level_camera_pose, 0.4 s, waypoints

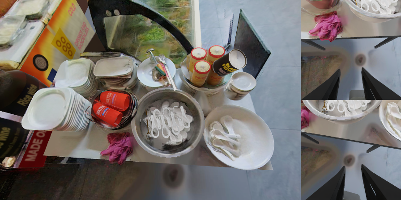R 75 567 -132, -9 80 60, 99 0 15, 32. L -173 565 -142, 7 80 60, 99 -1 -11, 42. Base. Camera 737, -12 89 44, 99 14 0
R519642217491580560599500515032 L457641214507580560599499489042 B500500500

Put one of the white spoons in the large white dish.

R519642217490580560599501515032 L457641214506579561599500490041 B520500500
